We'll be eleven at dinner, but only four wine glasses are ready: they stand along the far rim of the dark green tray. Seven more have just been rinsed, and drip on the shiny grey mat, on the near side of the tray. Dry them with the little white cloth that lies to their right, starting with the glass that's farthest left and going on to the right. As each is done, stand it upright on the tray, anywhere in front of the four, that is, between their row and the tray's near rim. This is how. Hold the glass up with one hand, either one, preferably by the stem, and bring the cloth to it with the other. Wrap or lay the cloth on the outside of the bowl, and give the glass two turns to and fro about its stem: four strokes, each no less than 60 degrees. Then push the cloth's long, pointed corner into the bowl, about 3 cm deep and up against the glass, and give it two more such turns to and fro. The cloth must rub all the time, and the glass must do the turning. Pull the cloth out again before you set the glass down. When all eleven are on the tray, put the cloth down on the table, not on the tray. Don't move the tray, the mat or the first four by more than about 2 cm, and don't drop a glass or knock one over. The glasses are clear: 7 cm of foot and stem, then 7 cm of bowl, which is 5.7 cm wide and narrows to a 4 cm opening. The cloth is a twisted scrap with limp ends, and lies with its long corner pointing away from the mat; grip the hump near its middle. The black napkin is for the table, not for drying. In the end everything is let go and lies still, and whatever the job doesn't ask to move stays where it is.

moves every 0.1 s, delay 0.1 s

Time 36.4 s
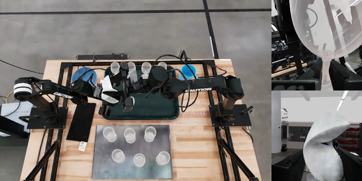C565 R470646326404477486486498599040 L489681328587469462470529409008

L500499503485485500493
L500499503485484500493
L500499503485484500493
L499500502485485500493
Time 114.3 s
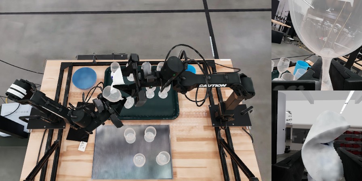C565 R479633326405476482482496598039 L489681332580485557550465421008

R490488500 L499500500500500494493
R491488500 L499500499501500494493
R491488499 L499500500501500494493
R494492500 L500500500500500497493
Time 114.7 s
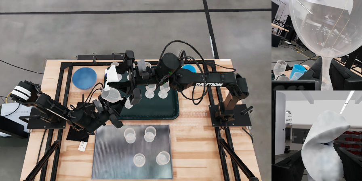C565 R476629326405476482482496598039 L488681332579479557547461421008

R495502501
R496511500
R495515500
R494515500500499501500
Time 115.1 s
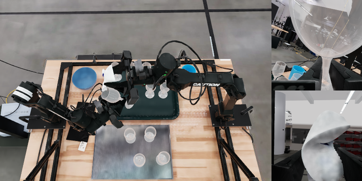C565 R473630326405476482482496598039 L488681332579477557546461420008

R495513499
R497514499
R499513500
R499512500
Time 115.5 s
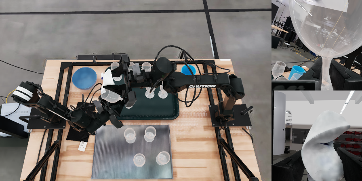C565 R472636326405475482482496598039 L488681332579477557546461421008

R500510500
R500510500
R500509500
R500507500
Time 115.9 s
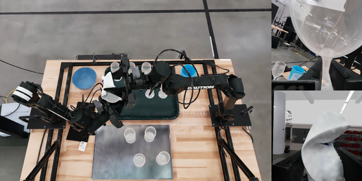C565 R471641326405475482482496598039 L488681332579477557546461421008

R500506499
R500506500
R500505499
R499504500
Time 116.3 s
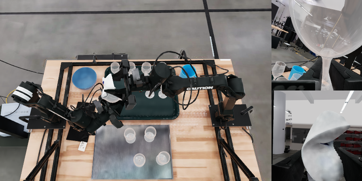C565 R471643326405475482482496598039 L488681332579477557546461421008

R498504499
R497504499
R497505500
R497505500
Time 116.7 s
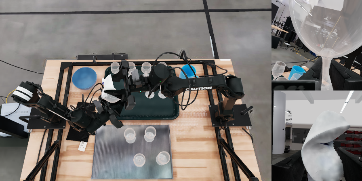C565 R471645326405475482482496598039 L488681332579477557546461421008

R497505499
R498503499
L500500500506506500493
L501499499512512499493
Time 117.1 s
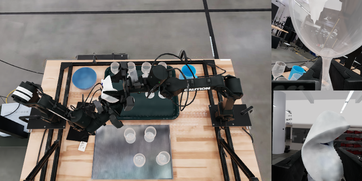C565 R470646326405475481482496598039 L488681332579477557546461421008

L501500498515515499493
L500499497515516500493
L500499497515516500493
L501499497515515500493
